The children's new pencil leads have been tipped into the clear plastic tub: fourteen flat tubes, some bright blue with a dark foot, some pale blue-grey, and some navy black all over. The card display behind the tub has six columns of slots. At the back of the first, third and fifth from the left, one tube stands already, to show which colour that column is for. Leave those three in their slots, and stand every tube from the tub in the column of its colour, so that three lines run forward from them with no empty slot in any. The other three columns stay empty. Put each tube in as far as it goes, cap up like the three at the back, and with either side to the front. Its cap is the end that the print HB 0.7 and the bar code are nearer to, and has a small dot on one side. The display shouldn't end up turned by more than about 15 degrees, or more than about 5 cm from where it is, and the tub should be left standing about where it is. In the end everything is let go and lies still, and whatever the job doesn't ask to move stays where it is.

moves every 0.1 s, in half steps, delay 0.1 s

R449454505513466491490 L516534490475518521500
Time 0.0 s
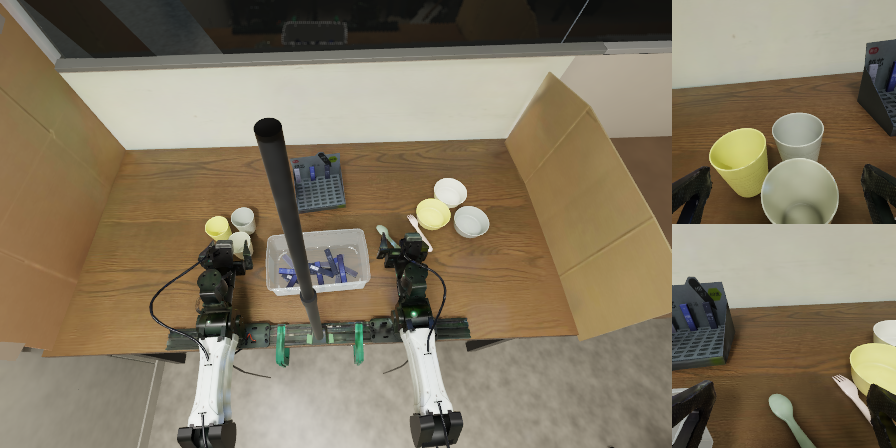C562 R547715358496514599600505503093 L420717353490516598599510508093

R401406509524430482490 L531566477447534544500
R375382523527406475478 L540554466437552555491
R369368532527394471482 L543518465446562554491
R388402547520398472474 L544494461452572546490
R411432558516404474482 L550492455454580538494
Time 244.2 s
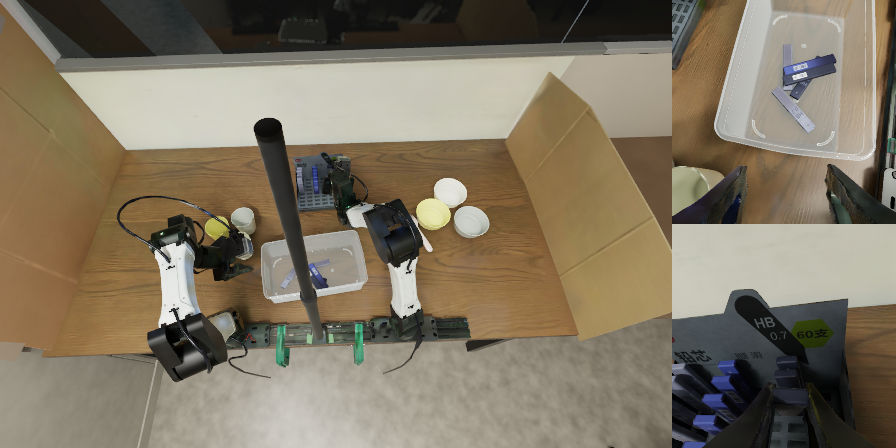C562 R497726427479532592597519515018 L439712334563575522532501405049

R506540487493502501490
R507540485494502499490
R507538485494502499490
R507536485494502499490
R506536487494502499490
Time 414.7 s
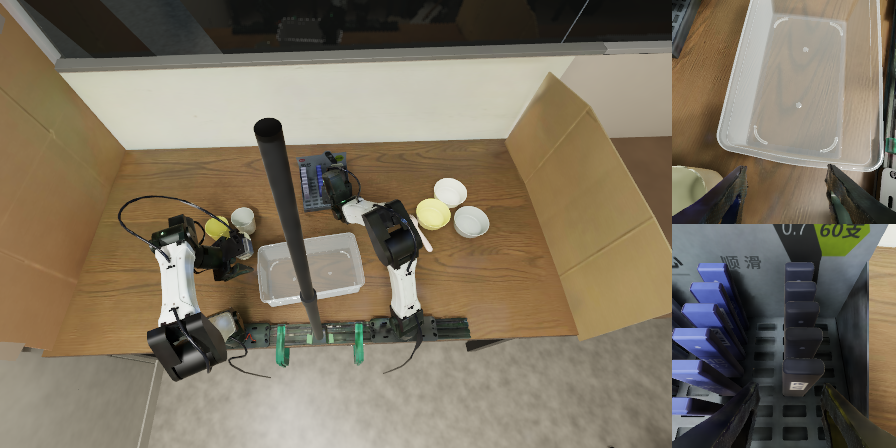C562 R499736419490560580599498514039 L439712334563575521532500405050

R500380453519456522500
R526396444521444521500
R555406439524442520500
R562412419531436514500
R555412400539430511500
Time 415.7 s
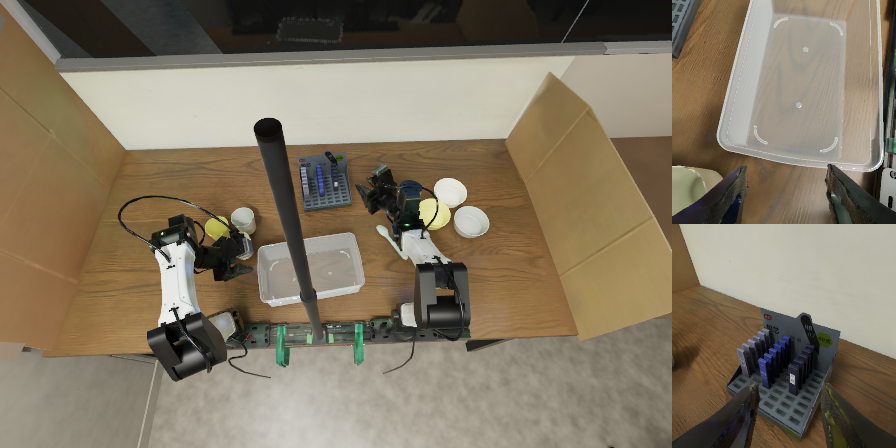C562 R520699392435518574575500566039 L439712334563575521532500405050

R528500411523478493500
R512506441514486493500
R503506464509490495500
R498506477506494496500
R502508481
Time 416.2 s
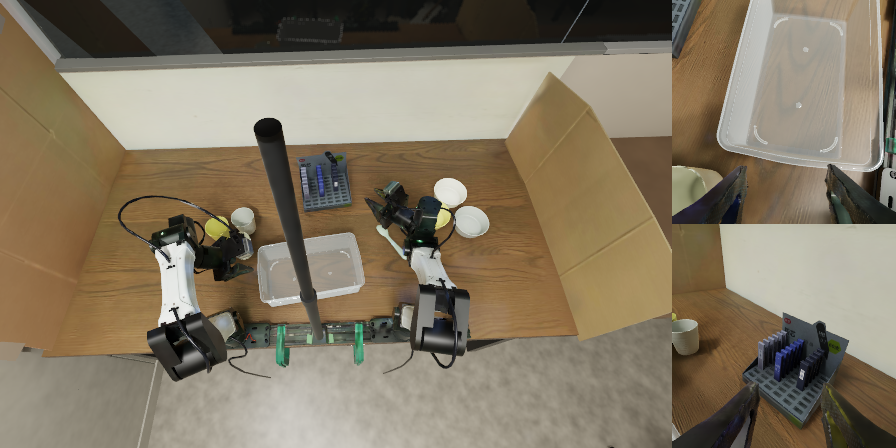C562 R524696381428511568567491573039 L439712334563575521532500405050

R503508484
R503506484
R502504490
R501502494
hold
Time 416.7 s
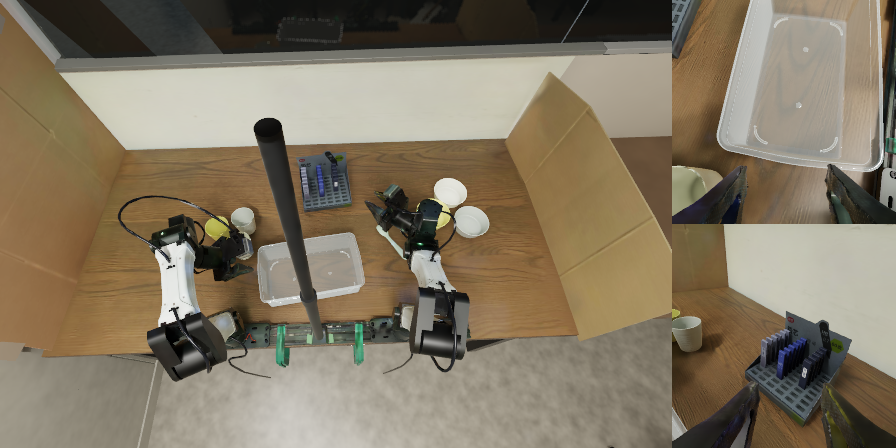C562 R525697379427511568567489574039 L439712334563575521532500405050

hold
hold
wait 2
L487514514475494521500
L473526529450488545500
L498522572447494566500
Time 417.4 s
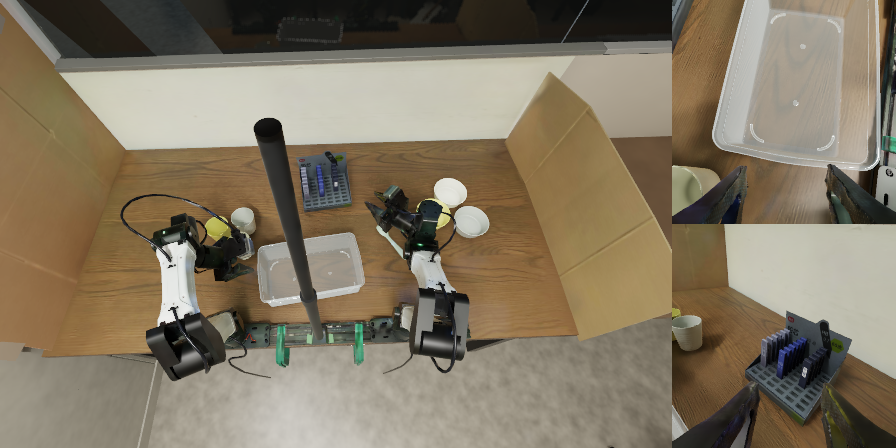C562 R525697379427511568567489574039 L440713334560579516531495405050

L525518608458502577500
L561520616476504575495
L580518612495504568495
L588522591506500558494
L588526581515500549500
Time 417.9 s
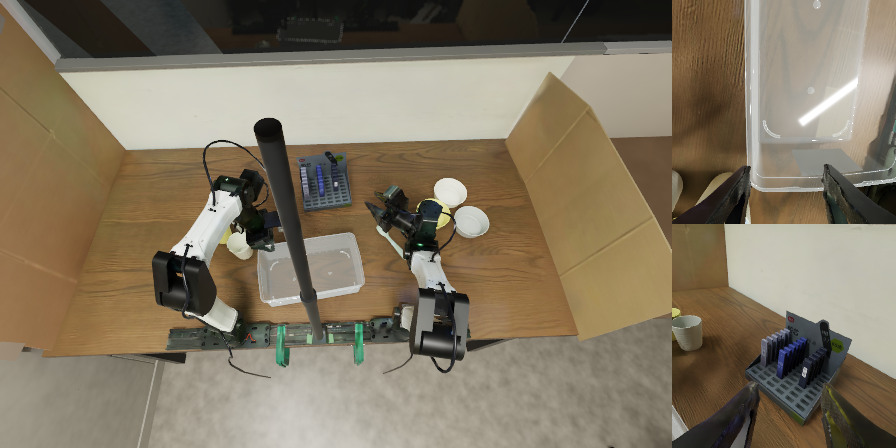C562 R525697379427511568567489574039 L454717352524597489521484404045

L582530565520498538500
L578530556521498530500
L568534545521498521500
L563538540520500514500
L537544526513500510500
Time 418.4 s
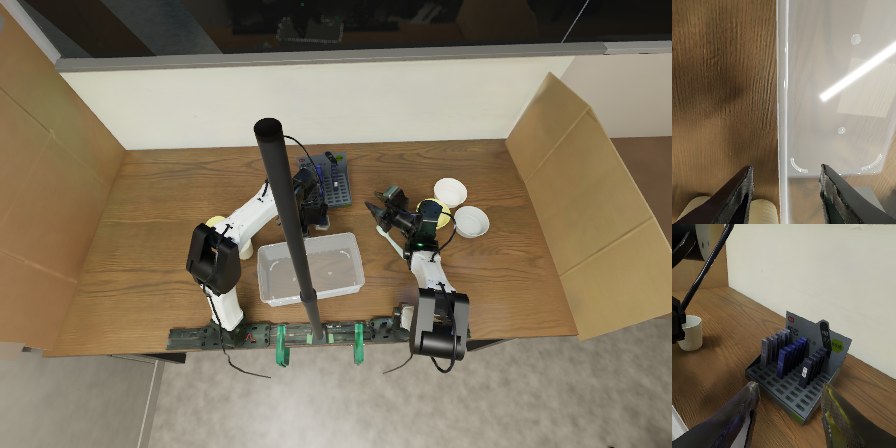C562 R525697379427511568567489574039 L473725360505600497518496402042

L517548517507500510500
L496544505501498512500
L487544494497498512500
L491532496498500510500
L497522503500500509500
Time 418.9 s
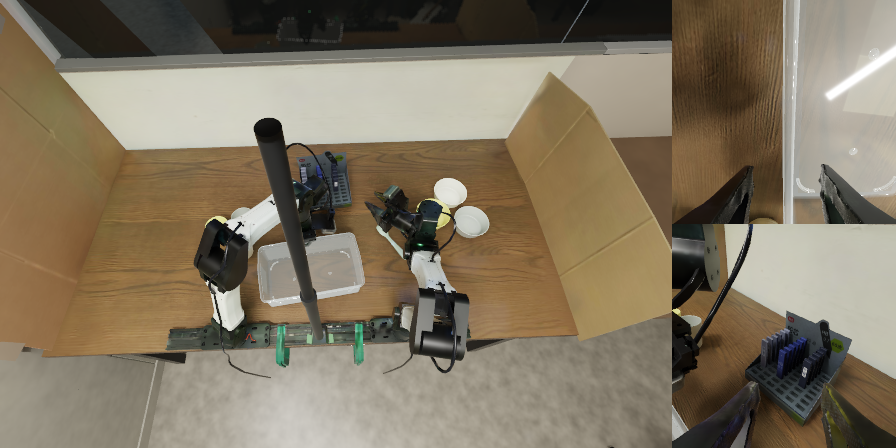C562 R525697379427511568567489574039 L475731361502600498518498402042

L499516506503500508495
L499514506503500508495
L499514506502500505492
L499514506502500505492
L497512505502500505492
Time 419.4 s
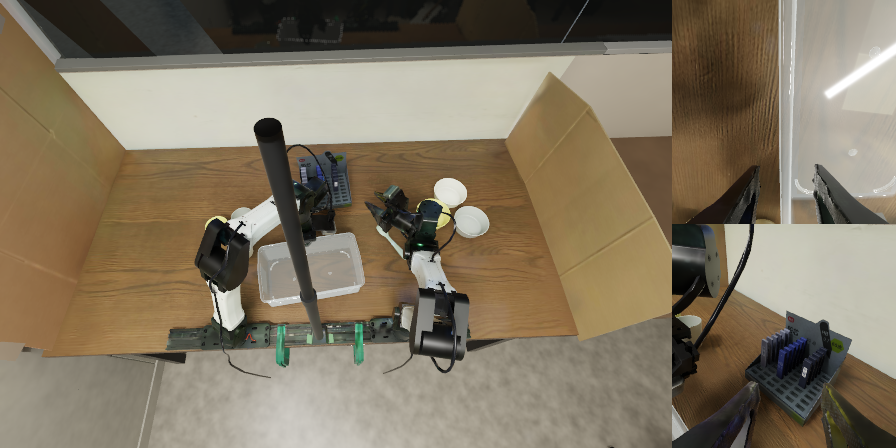C562 R525697379427511568567489574039 L475733361501600498518498402033

L497508501500500504492
L499504502501500503492
L500502500502500501492
L500500500500500500492
L500498500500500500492
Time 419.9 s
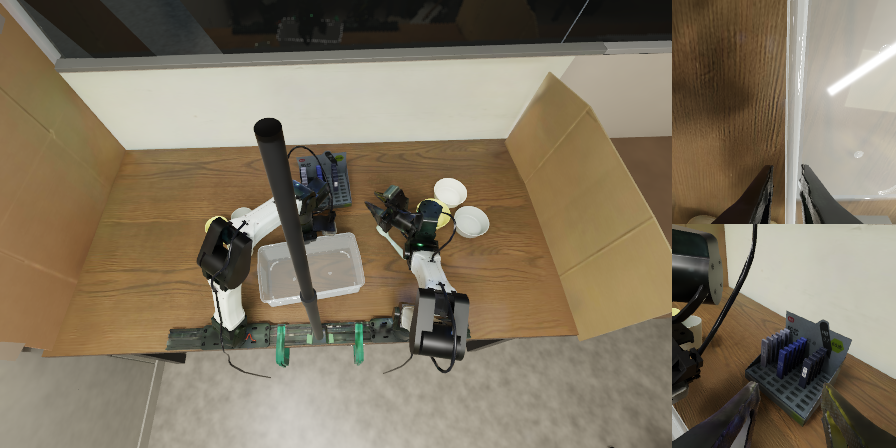C562 R525697379427511568567489574039 L475734361499600499518499402017

L500498500500500500493
L500498500500500500495
L500498500500500500495
L500498500500500500495
L500498500500500500495
